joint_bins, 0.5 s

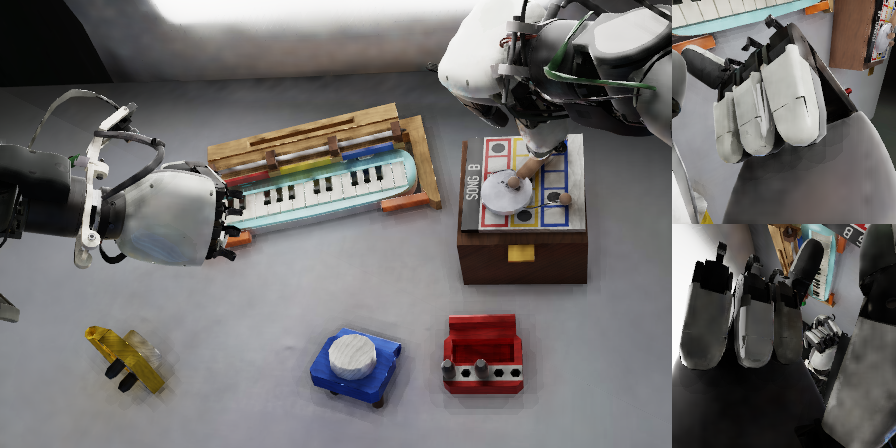R joints -18 -64 83 -98 20 12, 546 -146 137, -18 22 -96, -63 -78 -6, 32, tips 39 103 69, 42 45 76, 22 76 5, 36 77 -8, 48 76 -26. L joints 36 -60 74 -88 33 -133, 485 203 66, 23 20 -95, 9 -98 -18, 0, tips 37 -79 60, 36 -51 62, 23 -70 6, 37 -68 -8, 51 -65 -21. Camera 6 -211 719, 56 29 -77, 20 -96 -22

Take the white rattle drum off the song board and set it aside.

129 126 142 111 156 130 106 128 128 128 128 128 128 128 128 128 128 128 128 128 128 128 128 128 128 128 128 128 0 128 128 128 128 128 128 128 128 128 128 128 128 128 128 128
